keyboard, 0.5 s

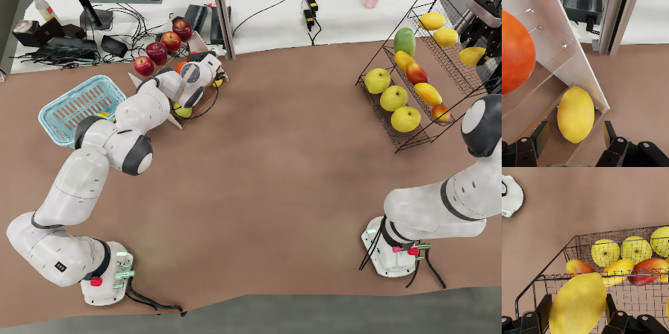R 684 699 676, -1 99 -16, -21 15 97, 62. L -192 1077 926, 10 78 61, 99 -14 2, 68. Camera 1158, -2 92 40, 100 2 0

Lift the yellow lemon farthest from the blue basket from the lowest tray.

R> d17 f7 s2 i2 q2 l2 x40 L> w2
